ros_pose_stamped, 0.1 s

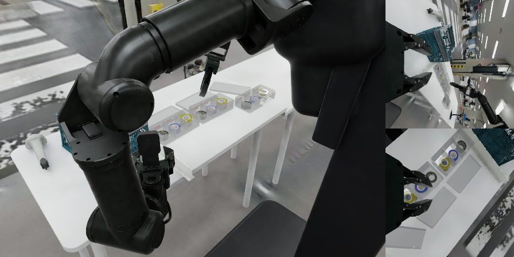R 521 -171 93, 24 15 -96, 66 -75 5, 43. L 253 311 174, 79 -55 -26, -57 -82 1, 61. Camera -291 667 709, 59 -56 -58, -69 -72 0
right_pose: {position: {x: 0.5208, y: -0.1712, z: 0.0933}, orientation: {x: -0.926, y: -0.350, z: -0.137, w: 0.027}}
right_gripper: {position: 0.0428}
left_pose: {position: {x: 0.2530, y: 0.3114, z: 0.1736}, orientation: {x: 0.759, y: -0.235, z: 0.578, w: 0.186}}
left_gripper: {position: 0.0605}

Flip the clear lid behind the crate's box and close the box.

right_pose: {position: {x: 0.5444, y: -0.1220, z: 0.0829}, orientation: {x: -0.967, y: -0.190, z: -0.167, w: 0.017}}
right_gripper: {position: 0.0319}
left_pose: {position: {x: 0.2532, y: 0.3112, z: 0.1735}, orientation: {x: 0.759, y: -0.236, z: 0.578, w: 0.186}}
left_gripper: {position: 0.0603}
